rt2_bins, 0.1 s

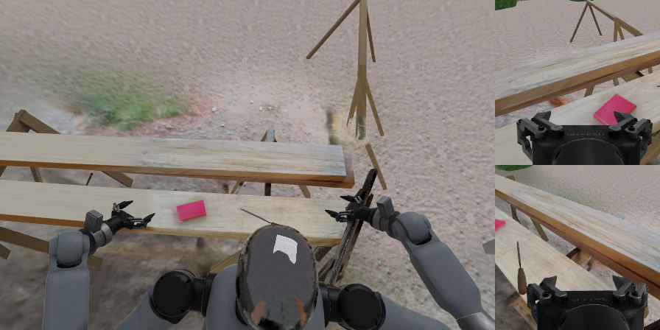R 390 -262 142, 53 59 -61, 71 -70 -7, 91. L 305 450 167, 74 -33 -58, -41 -91 0, 102. Camera -107 46 1150, 54 3 -84, 8 -100 1

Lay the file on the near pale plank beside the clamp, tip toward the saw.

0 130 139 124 125 132 134 43 128 128 128 128 128 128 0
